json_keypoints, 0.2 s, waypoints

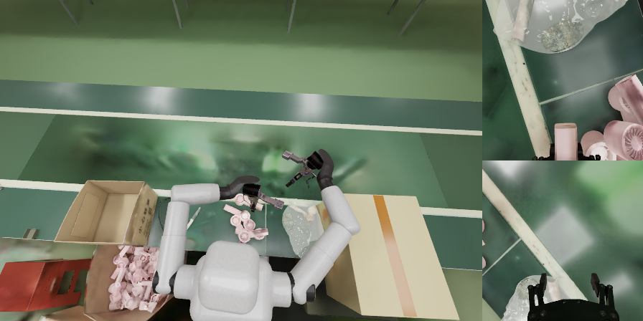R 505 -305 136, -7 28 -96, 73 -64 -24, 71. L 363 -97 95, -6 -14 -99, -95 30 2, 34. Camera 72 -28 1256, 44 2 -90, 5 -100 0
{"right": {"points": [513.3, -338.6, 250.5, 471.5, -276.3, 146.4, 537.7, -334.2, 124.6]}, "left": {"points": [370.0, -80.1, 213.3, 337.2, -88.5, 95.1, 388.2, -104.7, 94.2]}}

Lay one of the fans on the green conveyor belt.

{"right": {"points": [513.3, -338.9, 250.3, 471.5, -276.4, 146.4, 537.6, -334.5, 124.5]}, "left": {"points": [375.6, -77.4, 217.5, 360.3, -89.8, 98.7, 379.4, -95.7, 98.5]}}
